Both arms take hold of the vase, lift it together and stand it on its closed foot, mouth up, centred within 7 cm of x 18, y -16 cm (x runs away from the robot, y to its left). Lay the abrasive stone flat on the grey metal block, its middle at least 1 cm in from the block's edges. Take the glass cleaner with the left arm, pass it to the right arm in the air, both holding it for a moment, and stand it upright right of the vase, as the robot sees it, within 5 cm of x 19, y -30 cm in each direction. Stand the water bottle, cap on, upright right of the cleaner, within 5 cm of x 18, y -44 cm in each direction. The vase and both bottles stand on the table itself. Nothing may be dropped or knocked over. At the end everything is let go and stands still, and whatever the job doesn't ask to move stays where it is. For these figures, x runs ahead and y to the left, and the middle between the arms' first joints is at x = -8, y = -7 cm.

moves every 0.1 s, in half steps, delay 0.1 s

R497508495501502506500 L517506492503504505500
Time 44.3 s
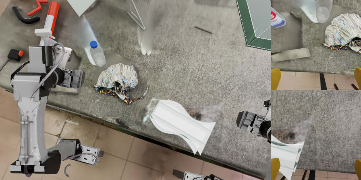C573 R610690281511590543596501472094 L437688326510588547597501477094

R494518491505502511500 L533512484505510511500
R489530488509504520500 L553516471510516518500
R482530486517504527500 L559512461517516521500
R479524489519502526500 L547506464517512521500
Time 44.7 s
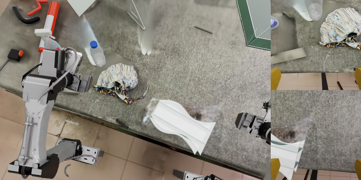C573 R611696280507591542595506470094 L445693323511588545594506467094

R473526490521500528495 L542510468519508520494
R469530491522500532495 L543514471522508524494
R471526490519500528500 L533512474519506520500
R469524489521500528494 L533510476521506520495
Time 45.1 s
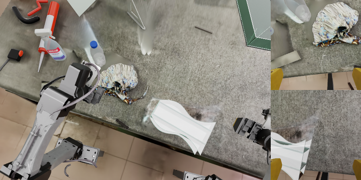C573 R609703276496588548591523466089 L457698315507586551587519455088

R468528487523500529494 L540512476523508519495
R470524487521500526500 L534510478523508517500
R471522488521498526494 L534510480525508517494
R471524488523498527494 L540508476526510516494
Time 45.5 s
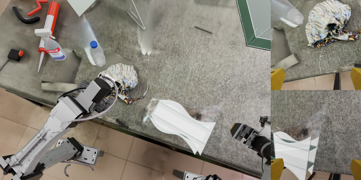C573 R606710273487583554586536465081 L466702310504583556580531448081

R472524486523500525500 L540508476526510514500
R471522488523500525495 L542510478528508516494
R471520490524500525495 L546514477528510516494
R473520492524500523500 L548518478526510516500
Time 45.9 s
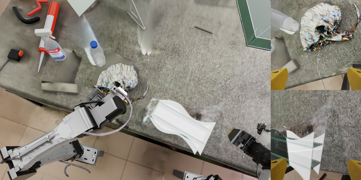C573 R603717269478578559579550464074 L475707303505577564569544442073

R474520496526500523495 L548520476529510518494
R475520498526500525495 L549520472531510517494
R477516497526502523500 L547518472530510513500
R477516499528502522495 L549518472531512511494
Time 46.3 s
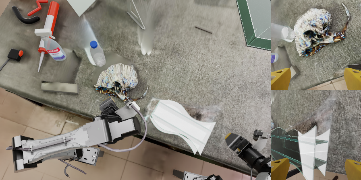C573 R601724266471570565570562464069 L484713297504571570556557440067

R478516501528504522495 L550518470533514511495
R480514503527504520500 L548518470531512511500
R480514503527504520500 L548518468531514511494
R480514503530506522500 L551518465533516511494
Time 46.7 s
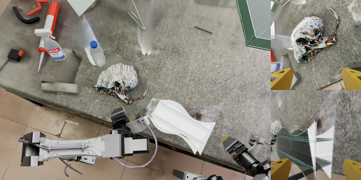C573 R598729265467563570561571466065 L492718291506564577545567441061

R482512504527506520500 L550516468533516509500
R482512504527506520491 L552518467533516509495
R481512505528508522491 L555518464533518509495
R481512505527508520500 L555516464530518507500
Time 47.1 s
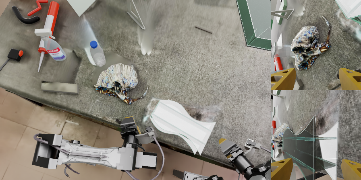C573 R595735264463551577550581470057 L501725283510553584531579446052

R481510505527508520495 L560514465530518507500
R481508505527510520495 L565512464532518505500
R481508505527510520500 L573510462531520503500
R481504505525510521500 L580508467530520503500
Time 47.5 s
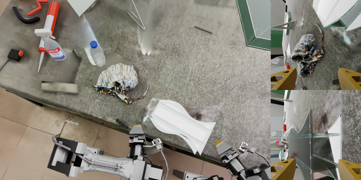C573 R591740263461541582538589474052 L509733276515544589517587454052

R481502505524512521500 L585506469530520505500
R482500504524512521500 L584506472531518511500
R489492507520510514500 L559496480525514509500
R497488507515506513500 L553496489524512507500
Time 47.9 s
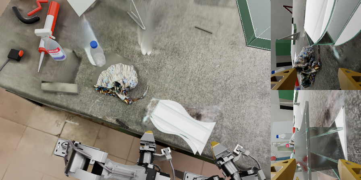C573 R588743263460533586527593477052 L518738273519536591509592462052

R502484508511506514500 L552494496522510507500
R502486508510506516500 L555500497523510511500
R502486508509506512500 L548500501523508511500
R501488506507506513500 L542496502520506508500
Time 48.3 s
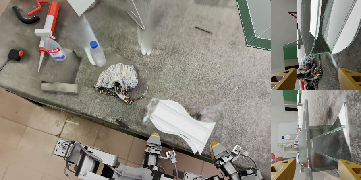C573 R587743263459529587521595478052 L524742272522531593502595468052

R501488506507504511500 L535490502518504506500
R501488506507506511500 L530488505515504505500
R503488505507506511500 L525490509515502503500
R504488507507506511500 L521492511515502505500
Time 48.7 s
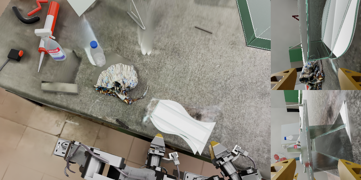C573 R587743263459527587516596477052 L528744272523527594496596473052

R502488508507506511500 L520496514516500506500
R503488505505506511500 L520494514515500505500
R501488506506506509500 L519488510513500501500
R503488505507506504500 L518484506510500498500
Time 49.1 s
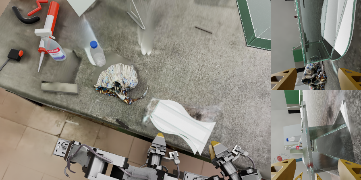C573 R587743263459527587512596476052 L528746273522525594491597477052

R501488506507504504500 L517480504509500496500
R501488506507504504500 L517482504507500494500
R501488506509504502500 L515482505507500494500
R501488504509504502500 L515482505507500496500
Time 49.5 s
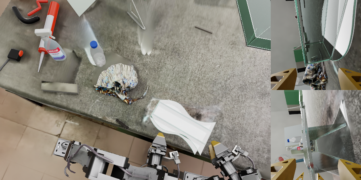C573 R587744263459527587510596475052 L528746273522524595491597478052

R501486504509502502500 L515482505507500496500
R503486505508502500500 L515482505507500496500
R503488505508502500500 L515482505507500494500
R503488505510504500500 L515482505507500494500
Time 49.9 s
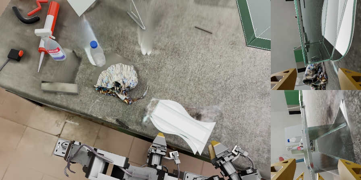C573 R587744263459527587510596475052 L528746273522524595490597478052

R503486505510504500500 L514482505507500494500
R503486505508504500500 L514482505507500496500
R503488505508502500500 L514482505507500496500
R503488505508502500500 L512482505507500496500
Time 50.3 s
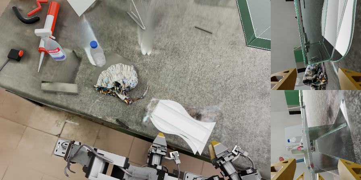C573 R587743263459526587510596475052 L529746273522524595490597478052

R503488505508502500500 L512482505507500494500
R503488505508502500500 L512482505507498494500
R503488505508502500500 L510482506507498496500
R503488505508502500500 L512482505507500494500
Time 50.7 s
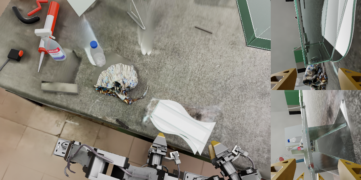C573 R587743263459526587510596475052 L528746273522524595489597478052

R503488505508502500500 L515484505506500492500
R503488505508502500500 L514484505507500494500
R503490503508502500500 L510484506507498496500
R503492503506502499500 L510484506507498496500
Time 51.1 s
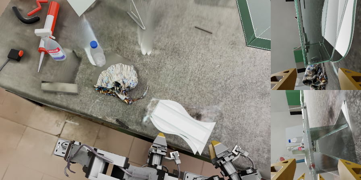C573 R587743264460525588509597477052 L529746273522524594491597478052

R502494501 L512484505507500494500
R500496502 L515482505506500492500
L512482505507500494500
L510482506507498496500
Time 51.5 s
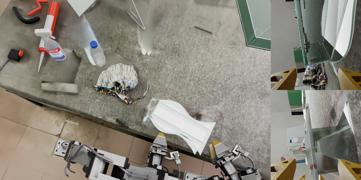C573 R587742264460524589509597478052 L529746273522524594491597477052

L510482506507498496500
L512482505507500494500
L515484505506500492500
L512484505507500494500
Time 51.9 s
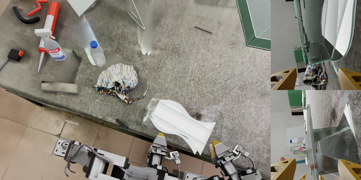C573 R587742264461523589509597478052 L529746273522524594491597477052

L510482506507500496500
L510482506507498496500
L508482506507498496500
L510482506507500494500
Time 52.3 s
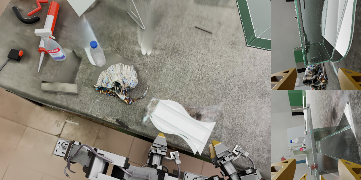C573 R587742264461523589509597478052 L529746273522524595490597478052

L514484505506500492500
L512484505507500496500
L508482506508498498500
L508482506507498496500
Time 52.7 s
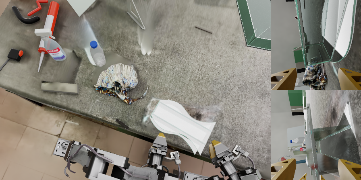C573 R587742264461523589509597478052 L529746273522524594491597478052

L512484505507500494500
L514484505506500492500
L512484505507500494500
L508484506507500496500
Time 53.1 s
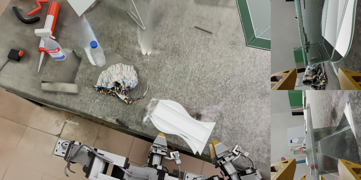C573 R587742264461523589509597478052 L529746273522524594491597477052

L508484506507498496500
L508484506508498498500
L510484506507498496500
L514484505506500492500
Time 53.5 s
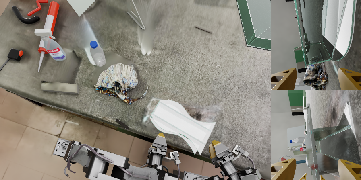C573 R587742264461523589509597478052 L529746273522524595490597478052

L514482505506500492500
L512482505507500494500
L510482506507500496500
L510482506507498496500
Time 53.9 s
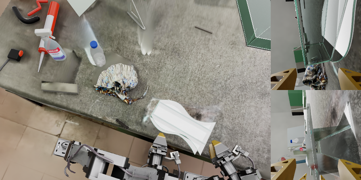C573 R587742264461523589509597478052 L529746273522524594491597477052

R490500511500488500500 L509484522507496496495
R480502519500478500500 L515484536507492494495
R470500530499468504494 L514486552507488496493
R466498537495464512494 L514486558508486500495
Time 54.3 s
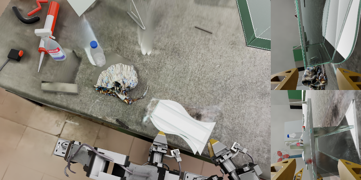C573 R584743267451524584518597483049 L529746277519524595493597477045

R468496536491466514490 L517488554508488498494
R476494537489470515492 L519488547508490498500
R492494527493484512488 L517484529508494500488
R502494518496494507488 L516484515508496500488
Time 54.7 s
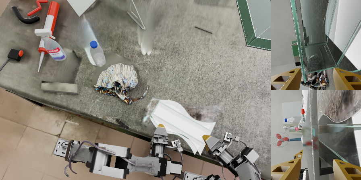C573 R578744271436524573518597484037 L530746284513524596494597477037

R507494511496500507488 L516484506508498498488
R506492509497500505488 L514488505505500497488
R506494509499500504488 L513492503505500497488
R506494507499500502491 L511496504501500498492
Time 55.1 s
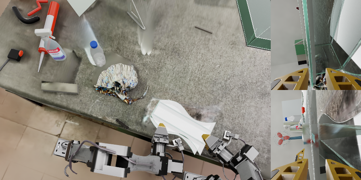C573 R578744272434524572517597483018 L530744285513520597494598480018

R506494507 L509500502
R506494507 L509504502
R508494506 L509504502
R508494506 L509504502
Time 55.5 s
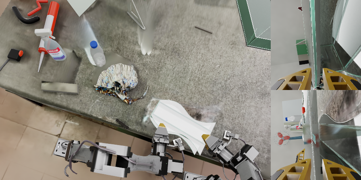C573 R578744272434523572516597483012 L531744285513519597495598481013

R510488508496498501495 L508502500494498499495
R512484507492498500495 L508500500489498498495
R516466517492496500493 L513494503486496491494
R518454524487496499504 L514488507485494487494
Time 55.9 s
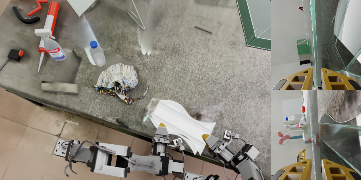C573 R578741272433524570515597481010 L531742286512518598494598483008

R518442531492496500500 L514482509485492481495
R516434533494498499504 L514480509484492477495
R515420536500498500500 L513474511487492470495
R513404538504498499500 L513468511488492468495
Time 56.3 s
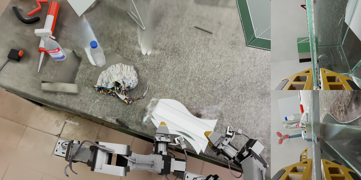C573 R579735275431530566516595474009 L532739287510516598502599483005

R510390541504498493500 L513460509484492467504
R506380542503498485500 L512456507481492465500
R503386538503498487504 L512454505482494469500
R499382537505498485500 L510448506486494468500
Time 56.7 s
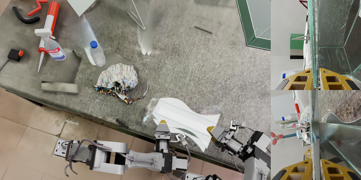C573 R579727279432539562524592469007 L532737288509521597516596477005

R494376536506498482500 L508440506488494468500
R492372535507498478500 L507436504492494467500
R486366534510496475500 L505428505496494466500
R479362534514496472504 L502422508502492467500
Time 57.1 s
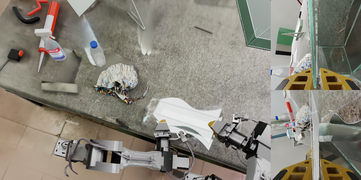C573 R578716282436552556537586464006 L533735288509530595533589469005

R477364532518496473500 L500416510507492470500
R471360534522494470500 L498412511513490468500
R467358533523494468500 L496412511514488466500
R470372530522494472500 L497416513513490470500
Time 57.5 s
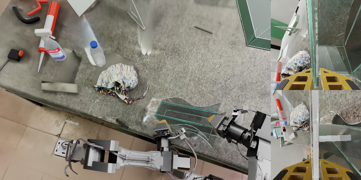C573 R573705285443564551553576463006 L532732288509534594551579466005

R465380533523494468500 L496426511513490466500
R455384537522494462500 L494434510510488463500
R448392539520494456500 L492444508509486459500
R446402542520496454500 L493452506506486457500
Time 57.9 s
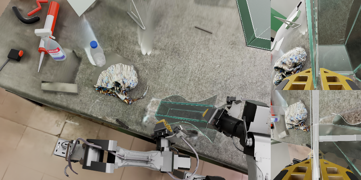C573 R564694289455576546572562469005 L531730288507534594570565471005

R449422543520498454500 L499466502502488456500
R449438545518498455500 L500478500500490457500
R449454547518498453500 L503490495500490457500
R450462549519498452500 L505494495500490457500
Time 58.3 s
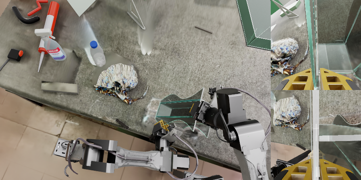C573 R554691292469586540586543473005 L530734287507538592585546474005

R451470546521496452500 L509496494500488455500
R453478544523494449500 L514500490502488456500
R454484542523494451500 L518502488504488458500
R460488540526494453500 L520500487509490459500
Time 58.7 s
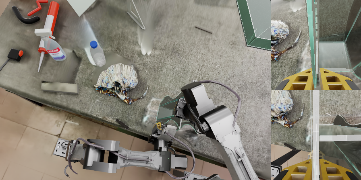C573 R541696295489593534597518482005 L530743285507545589596520482005

R472480539526496463500 L518488490511494469500
R484480537528500469500 L517484492512498474500
R492484535526502471504 L517486492513500478500
R494488536525502474500 L516488490512500483500
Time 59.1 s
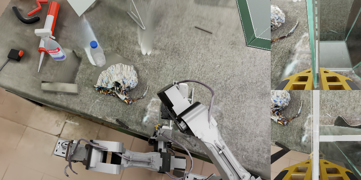C573 R534698295498594535599506488005 L530746284508545589599507488005

R503494538524504478500 L516492490511502487500
R510498541523504482500 L517496492510502491500
R516502541521506485500 L517498492511504493500
R516508541519506485500 L517504492509504494500
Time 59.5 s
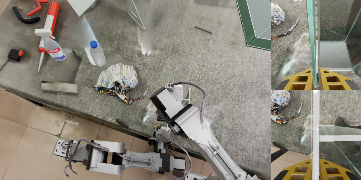C573 R532698294501593537599503490005 L530747284508543590599503490005

R518514541519506485500 L514510490507504496500
R516520541517506486500 L514514490507504496500
R516520541515506484500 L514514489506504499500
R516520541513508485500 L512514489
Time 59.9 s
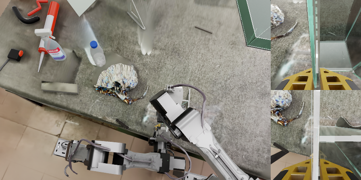C573 R532698294500592540599504491005 L531747285509541591599502490005

R516520543510508483500 L511512487
R516518543510508483500 L511512487
R516518543510508483500 L511512487
R516518543511508485500 L511512487
R516518543511508485500 L511512487
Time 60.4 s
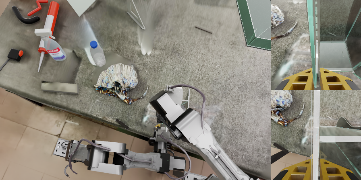C573 R532698294500591540600504491006 L531747285509541591599501490005

R516518543511508485500 L509512487
R518518543511508485500 L509512487
R518518543511508485500 L509512487
R518518541511510485500 L509512486
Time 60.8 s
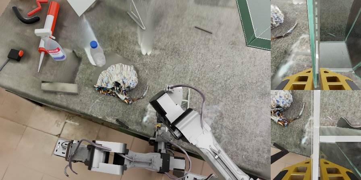C573 R532698294500591541600504491006 L531747285509540591599501490005

R516518541509510486500 L509512486
R518518541509510486500 L509512486
R516518543511510485500 L509512486
R500500500500500500500 L500500500500500500500
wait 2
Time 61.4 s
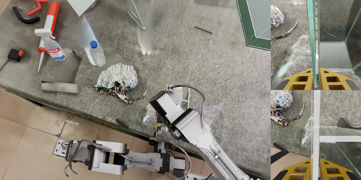C573 R532698294500591541600504491006 L531747285509539592599501490005

R504500507
R504500507502502500490 L500500498500500500533
R503500505 L500500500500500500533
R503500505 L500498502500500500518
R504500507 L499494506
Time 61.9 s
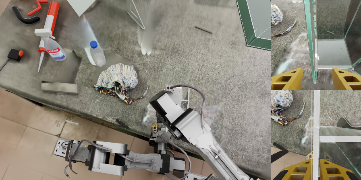C573 R532699294499591541600504493006 L531748284510541591599501489037

R506500507 L497492507
R506500507 L497490507
R505504519500504502494 L497482495504502499500
R505508532501502506494 L496474482504504499500
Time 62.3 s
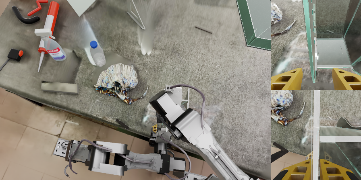C573 R532699293499591540600504493006 L531749284510541591599501489037

R502514545500502508494 L493458461504512501500
R504518559499502513494 L492442448502518500500
R499524564501502512494 L485436454499526504500
R494528569500502510494 L478430466494530510500
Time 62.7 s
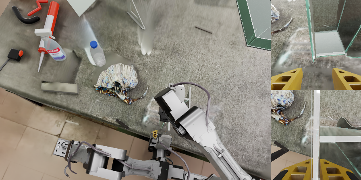C573 R534698295495592538600507494006 L531748276516542589598504481037

R487530565502504508494 L468438485492534520500
R483530559503504505494 L459450491492538527500
R481532558505506503532 L451462499489540533500
R480532556505506503532 L447470502490542535500
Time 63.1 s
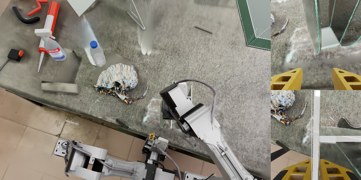C573 R532698300489590541599514496016 L525741272529550582592509462037

R498518525499506496520 L449474510487544532500
R514490499501506494500 L449478518485544530500
R512460489509506496500 L449482527485544530500
R512432483516506496500 L451486528482544529500
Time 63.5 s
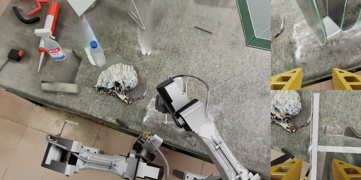C573 R531699302489591541599514495037 L517739272538562569580516442037

R511426495523492501500 L453490528482548527500
R511422512530480507500 L456492529483550523500
R518428533535470510506 L456494529482552521500
R523442538532464507506 L455494527484554520500
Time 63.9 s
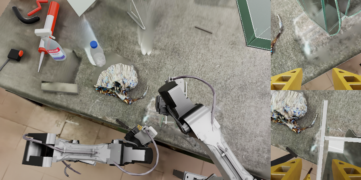C573 R530691302483586548598518504038 L510739277542572555566517427037

R531460542529462501508 L454496523484556520500
R526470541526458498505 L451498520486558520500
R526474539526456498507 L451500518486558518500
R527472537529454499505 L450500516487560515500
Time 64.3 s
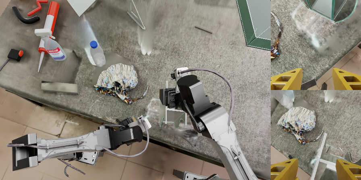C573 R534684311467575558594520527049 L501740284543583536545515412037

R528470532531454501507 L451498512487560513500
R526470531531454503505 L452496507486560510500
R523470529531454503507 L458492506486560503500
R519472528532454505505 L465484506489560496500
